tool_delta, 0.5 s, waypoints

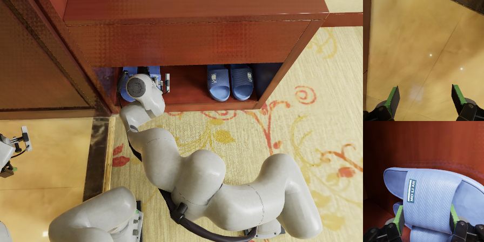R -165 939 624, -1 79 61, 4 61 -79, 71. L -607 777 193, -21 98 6, 43 15 -89, 87. Camera 1086, 0 92 40, 100 0 0

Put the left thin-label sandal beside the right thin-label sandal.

R499500502501499500462 L500500499499499500501
